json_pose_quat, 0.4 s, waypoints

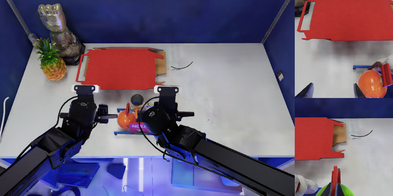R 375 -89 217, 91 -9 -41, -9 -100 1, 4. L 372 142 211, 80 -9 -59, -11 -99 1, 43. Camera 4 -4 846, 52 -4 -85, -7 -100 0
{"right": {"position": [0.375, -0.089, 0.217], "rotation": [0.030, 0.839, -0.037, 0.541], "gripper": 0.004}, "left": {"position": [0.372, 0.142, 0.211], "rotation": [0.028, 0.891, -0.045, 0.452], "gripper": 0.043}}

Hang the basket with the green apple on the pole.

{"right": {"position": [0.376, -0.073, 0.215], "rotation": [0.027, 0.840, -0.042, 0.541], "gripper": 0.000}, "left": {"rotation": [0.027, 0.890, -0.045, 0.452], "gripper": 0.044}}
